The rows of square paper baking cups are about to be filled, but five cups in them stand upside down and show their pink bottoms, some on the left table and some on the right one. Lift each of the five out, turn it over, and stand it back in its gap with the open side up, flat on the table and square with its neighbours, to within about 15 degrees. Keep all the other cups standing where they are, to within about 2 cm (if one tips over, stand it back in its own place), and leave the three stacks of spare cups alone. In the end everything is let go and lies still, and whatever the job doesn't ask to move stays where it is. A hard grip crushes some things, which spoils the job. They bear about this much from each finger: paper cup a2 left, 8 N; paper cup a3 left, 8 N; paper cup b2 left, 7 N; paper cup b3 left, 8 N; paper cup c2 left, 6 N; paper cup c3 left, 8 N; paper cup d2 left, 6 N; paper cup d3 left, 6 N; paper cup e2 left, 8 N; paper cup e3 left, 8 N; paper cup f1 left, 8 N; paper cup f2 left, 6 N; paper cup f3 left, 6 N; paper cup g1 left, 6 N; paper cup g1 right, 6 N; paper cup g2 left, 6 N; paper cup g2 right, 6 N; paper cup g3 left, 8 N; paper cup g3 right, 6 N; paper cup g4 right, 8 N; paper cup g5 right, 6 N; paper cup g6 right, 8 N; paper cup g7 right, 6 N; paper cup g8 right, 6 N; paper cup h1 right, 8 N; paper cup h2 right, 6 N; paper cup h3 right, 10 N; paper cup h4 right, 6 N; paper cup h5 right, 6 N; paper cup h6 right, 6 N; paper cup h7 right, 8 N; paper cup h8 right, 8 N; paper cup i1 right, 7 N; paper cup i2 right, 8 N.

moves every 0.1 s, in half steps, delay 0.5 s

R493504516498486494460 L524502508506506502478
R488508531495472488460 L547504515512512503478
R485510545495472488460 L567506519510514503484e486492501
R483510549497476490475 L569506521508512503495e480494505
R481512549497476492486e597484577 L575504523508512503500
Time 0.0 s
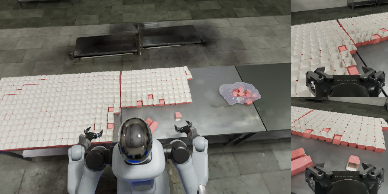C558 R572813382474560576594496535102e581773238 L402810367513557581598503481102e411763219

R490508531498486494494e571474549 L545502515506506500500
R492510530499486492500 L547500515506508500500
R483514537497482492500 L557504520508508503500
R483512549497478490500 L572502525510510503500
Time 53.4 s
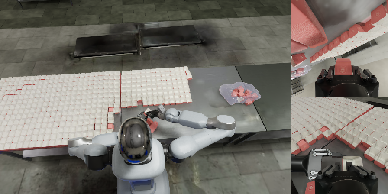C558 R500815403439569538561511578016e625732340 L502823406557526578430465562046e377781319

R502504500 L500500498500500500534
R522502524 L498500498500500500526e498484526
R541498545 L500498500500500500508e498480528
R539496545
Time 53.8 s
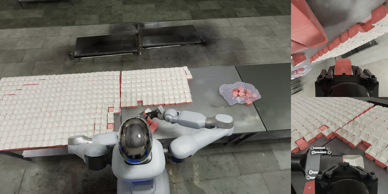C558 R499818403439570538561510578002e624733341 L502823406557526578431464563046e377779323

R521496552505488492500 L500500498474488464500
R508500561505472484500 L500500498451478428500
R493504580509470481500 L502498500443474418500
R475508578509470481500 L500498502443474418500
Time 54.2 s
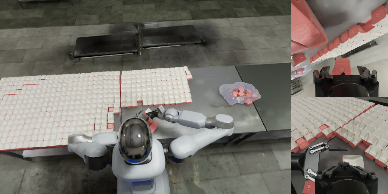C558 R502819404439570537560511579002e624733341 L502823406557526578431464562079e377778324

R477506547505480488500 L500498500467486452500
R475510544505482488500 L500500500467486452500
R465522546505474482500 L500502502449478430500
R469510538505480488500 L500502500465484454500
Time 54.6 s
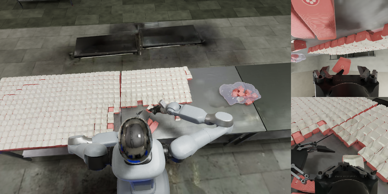C558 R505819414440574531551505586002e622731345 L502823405557525578419504558079e377780322

R471512538505482488500 L502498500465484452500e515528457
R465524542505474482500 L504504498449478430500e522538435
R466512534505480488500e436474554 L500502500465484452500
R469516538505482488500e432476550 L502500500465486452500
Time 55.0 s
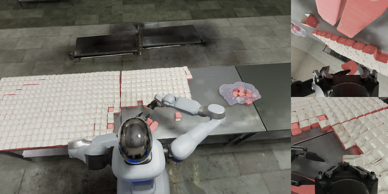C558 R498823425444580523532495595002e611729360 L503823405558523578431565532079e378784314

R469532542505474480500 L504502500449480430500
R468518530505480486500 L506502496465486454500e529528452
R476526528505480488500 L508500497465486452500e538532444
R476546528505472482500 L508504497447480428500
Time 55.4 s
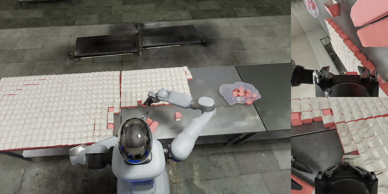C558 R492826430448583517518491598002e600727371 L503822405557522579455589508079e381789305

R477532520505482488500 L510502497465488452500
R493534510 L510498497474492464500
R508546505 L514502495469490458500
R504550498 L516500495471490460500
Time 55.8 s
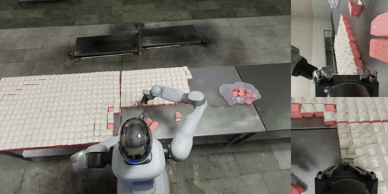C558 R486831437454588512500487599002e585724380 L502822406556521580499597475079e386794294

R498538498 L516500495476494466500
R500524500 L516498495483498479500
R500520500 L516498495482498477500
R500518502 L519498493480496471500
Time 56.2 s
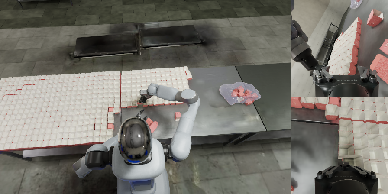C558 R483839439458590510491485598002e577726384 L501822406554522581536581454079e392798285

R500518500 L520498493482496473500e531512480
R500516500 L520500493484498477500
R500514500 L520498495485500479500
R500512500 L520498495485500481500
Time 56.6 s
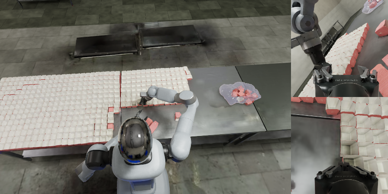C558 R483845439458590510491485598002e576730384 L500822407553522582554565447079e397800280

R500512500 L522496494485500481500
R500512500e500518498 L522496494487500481500
R500508500e500516498 L522496494493502489500
L522496494498506496500
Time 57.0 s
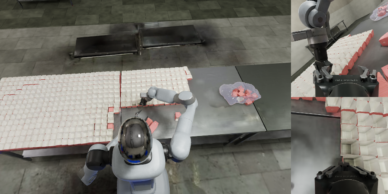C558 R483848439458590510491485598002e575732384 L500822407553522582567549444079e402802275

L524496494498506498500
L522496494498506498500
L524494494498506498500
L524494494500506498500
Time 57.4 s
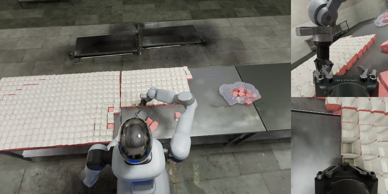C558 R483850439458590510491484598002e575734384 L500822407552523582573538443079e405802273

L516496495
L510498497
L506498500
hold
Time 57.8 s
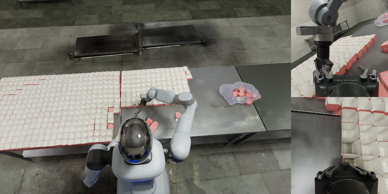C558 R483850439458590510491485598002e575734384 L501822406553523582573537442079e405802273

hold
hold
hold
hold
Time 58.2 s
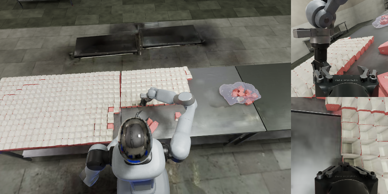C558 R483850439458590510491485598002e575734384 L502822406554523581572537441079e405803274

R500500502500500500508 L478502495493506508469
R500500502500500500508 L457504489487512515469
R498496502500500500506 L432494491489512517477
R498490500 L431492487489510513493
R498486500 L437496488491508511500
R498468500 L437498488493508512500
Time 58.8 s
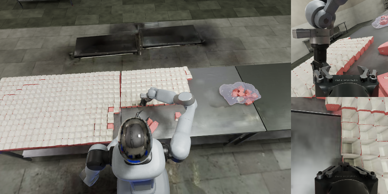C558 R483850439458590510491485598003e575734384 L502823405556526579570536438071e402801275

R498454498 L431502485491510513500
R496450500 L435502488491508513500
R492452493505504510540 L435500488491508513500
R491452487511512519540 L433500485491510513500
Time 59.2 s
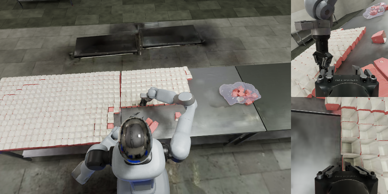C558 R484849439458590510491485598009e575733384 L489823402558539571561537430049e390795277

R495458482511512519540 L433500489491508513500e460462501
R488462469511510521540 L437502488491510513500e464462502
R485466461512512523530e567526460 L433504485489510513500
R487472457509512519517e559528462 L433506489491508511500
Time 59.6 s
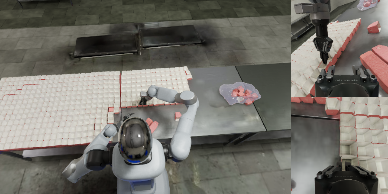C558 R483840439456589512493483598019e580730382 L477824399560549564552536423049e380787278

R481474455509512519505 L435506488491508511500
R477472454512512523500 L429510483489510515500
R483480451511510521500 L433506489491508513500
R483482451509510521500 L434506492491508513500
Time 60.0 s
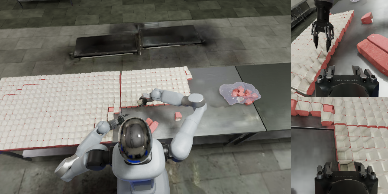C558 R482833437447581524505474597068e590731377 L465825396559558556544535417049e372780279

R477478452510512523500 L431510485491510513500
R479484454511512519500 L433506489491510511500
R477488452511510519500 L433510487489508513500
R473484452510512523500 L429510487489510515500
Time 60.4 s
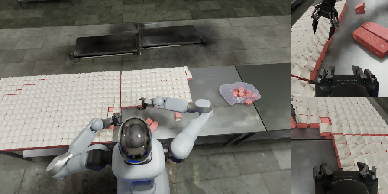C558 R480828430439571536518468593079e601736370 L452826393557567548535532412049e364770280

R477492452509512521500e508550472 L434508492491508513500
R471492456509512519500e500556478 L432512491491508511500
R469492462509512521500 L437514488491510511500
R466494464509510519500 L439514490491508511500
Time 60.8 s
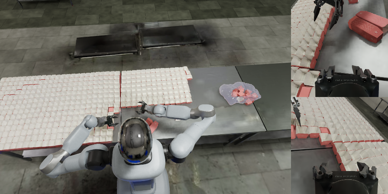C558 R476823422433556549533462587079e606744363 L438829389554576537525527407049e358759283

R480500475505506510500 L460508493495504508500
R479502487503504510500 L468512496495504508500
R480502499505506510500 L472516494495506508500
R480506501505506508500 L472514498496504506500
